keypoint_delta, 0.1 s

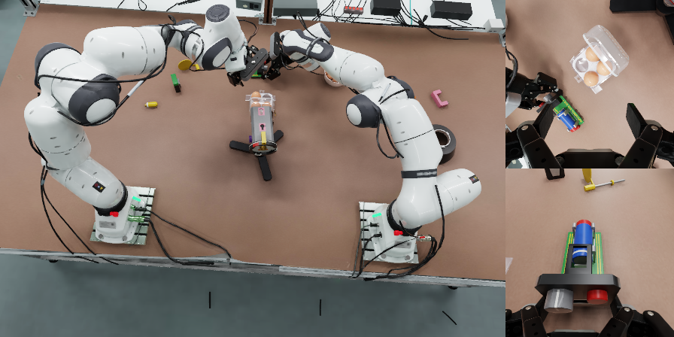R 61 1259 970, -67 74 3, 5 1 100, 78. L 0 1043 779, 26 96 10, -65 25 -71, 88. Camera 1276, 1 93 36, 100 -1 0

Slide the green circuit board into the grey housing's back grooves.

R500500500502500540498500459 L502478461484502504498501503
